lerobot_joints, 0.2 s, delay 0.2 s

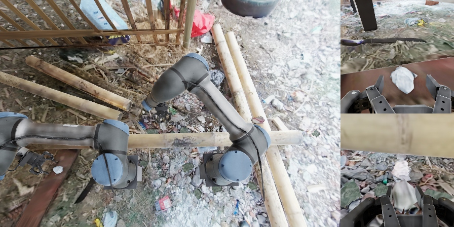R joints -48 -163 -84 -74 120 -159, 330 46 74, -84 -7 -54, -8 100 0, 46. L joints -2 -169 -60 -98 113 -166, 48 778 100, -42 -75 -51, -87 49 0, 77. Camera -41 9 1272, 36 -1 -93, -3 -100 0
{"right_j1.pos": -48.2, "right_j2.pos": -162.8, "right_j3.pos": -84.5, "right_j4.pos": -73.5, "right_j5.pos": 120.5, "right_j6.pos": -158.6, "right_grip.pos": 53, "left_j1.pos": -2.1, "left_j2.pos": -169.0, "left_j3.pos": -59.6, "left_j4.pos": -97.7, "left_j5.pos": 113.0, "left_j6.pos": -166.3, "left_grip.pos": 88}

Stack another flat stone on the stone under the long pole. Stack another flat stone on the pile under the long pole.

{"right_j1.pos": -46.5, "right_j2.pos": -162.3, "right_j3.pos": -88.4, "right_j4.pos": -69.7, "right_j5.pos": 121.6, "right_j6.pos": -157.2, "right_grip.pos": 7, "left_j1.pos": -2.1, "left_j2.pos": -169.0, "left_j3.pos": -59.7, "left_j4.pos": -97.6, "left_j5.pos": 113.0, "left_j6.pos": -166.3, "left_grip.pos": 87}
